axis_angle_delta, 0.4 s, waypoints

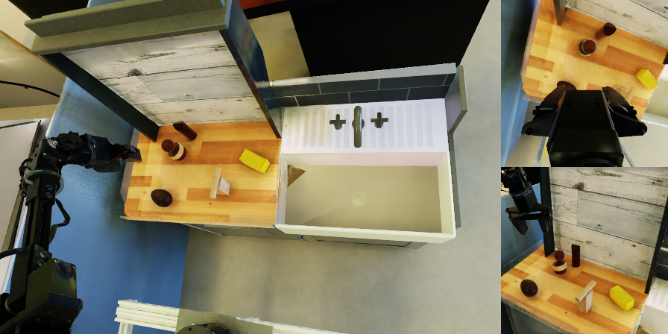R 317 207 273, 24 -7 -97, 34 -93 16, 50. Camera 161 -243 792, 27 33 -91, 14 -94 -30

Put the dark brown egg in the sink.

position: -3.0 0.2 -4.2; rotation: 0.02 0.31 0.95 22.0; gripper: 4.9
